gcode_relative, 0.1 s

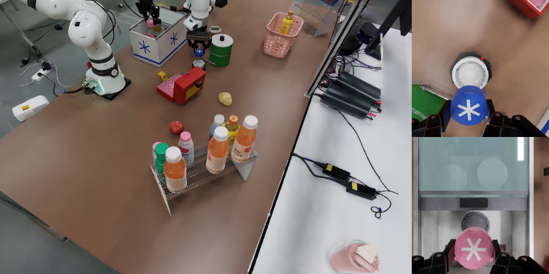R 25 -151 218, 2 11 -99, 100 1 2, 52. L 314 -104 105, -4 8 -100, -90 -43 0, 52. Camera 867 -1152 877, -24 54 -81, 88 47 5

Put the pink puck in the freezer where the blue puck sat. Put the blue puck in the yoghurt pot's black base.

T1 G91 G1 X0.0 Y-0.1 Z-7.3 A0.1 B0.1 C0.0 S12.2
T2 G91 G1 X0.2 Y-0.8 Z-1.1 A0.0 B0.0 C0.0 S10.9
